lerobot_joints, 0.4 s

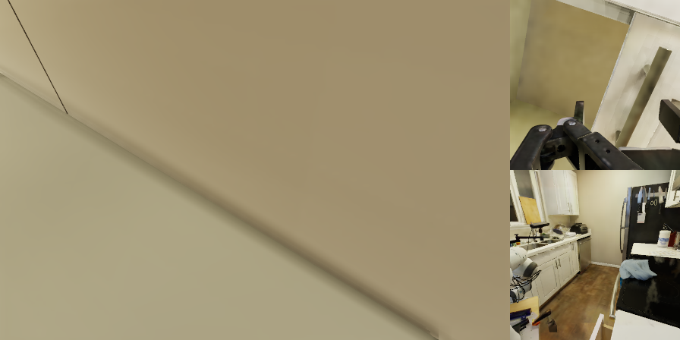R joints 67 94 31 -77 106 126 -17, 685 223 -308, 68 73 -7, 71 -64 29, 74. Camera -106 -1218 1119, 20 72 -66, 96 -26 0
{"j1.pos": 67.3, "j2.pos": 93.6, "j3.pos": 30.8, "j4.pos": -76.6, "j5.pos": 106.0, "j6.pos": 125.9, "j7.pos": -17.1, "grip.pos": 84}

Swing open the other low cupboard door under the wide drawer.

{"j1.pos": 65.6, "j2.pos": 95.7, "j3.pos": 37.4, "j4.pos": -75.0, "j5.pos": 114.1, "j6.pos": 134.7, "j7.pos": -8.0, "grip.pos": 84}
